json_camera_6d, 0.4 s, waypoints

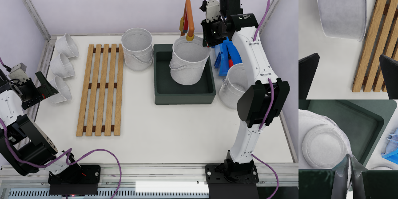R 222 -229 913, -31 -15 94, 90 -36 24, 2. L -422 -18 934, 14 -24 96, 88 -41 -23, 87. Camera 943, -1 -48 -88
{"right": {"position": [0.222, -0.229, 0.913], "rotation": [-0.298, -0.922, -0.245, 0.903, -0.356, 0.240], "gripper": 0.002}, "left": {"position": [-0.422, -0.018, 0.934], "rotation": [-0.445, -0.882, -0.157, 0.885, -0.406, -0.229], "gripper": 0.087}}

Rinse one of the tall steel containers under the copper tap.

{"right": {"position": [0.229, -0.238, 0.910], "rotation": [-0.290, -0.919, -0.266, 0.916, -0.347, 0.200], "gripper": 0.000}, "left": {"position": [-0.422, -0.018, 0.934], "rotation": [-0.445, -0.882, -0.157, 0.885, -0.406, -0.229], "gripper": 0.087}}
